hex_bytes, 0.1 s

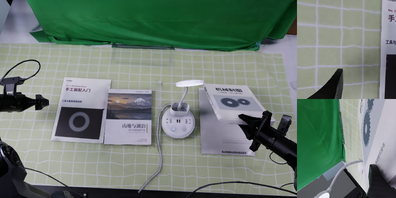R 317 759 236, -52 49 70, -7 79 -60, 18. L -432 854 330, 25 91 34, 97 -26 -2, 98. Camera 949, 1 93 38, 100 -1 0

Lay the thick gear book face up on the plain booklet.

8168438277F281E7E5FFF800800800800800800063
